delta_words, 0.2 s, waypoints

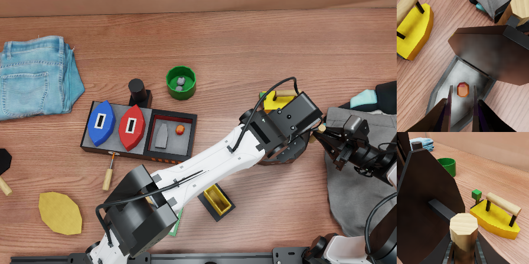R 292 759 278, -75 23 62, 64 -1 77, 17. L 204 752 265, 38 87 31, 60 2 -80, 27. Camera 893, 0 94 34, 100 0 0

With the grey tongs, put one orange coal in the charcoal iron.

R right 1 up 1 away 1 tipaway 1 close 17 L left 10 up 30 tipaway 0 close 2
